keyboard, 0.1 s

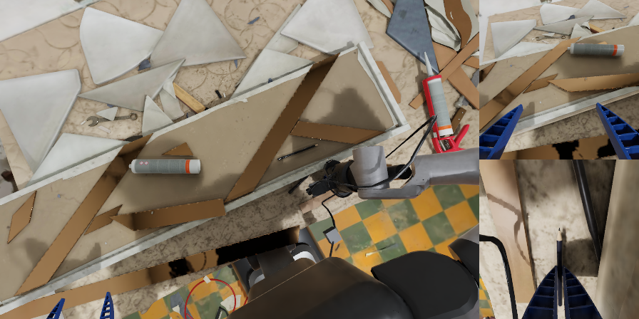R 326 775 2, 3 100 -5, -40 6 91, 6. L -363 520 -286, -11 58 81, 99 1 13, 102. Camera 795, 0 100 10, 100 0 0

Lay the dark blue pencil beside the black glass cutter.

R> r1 x6
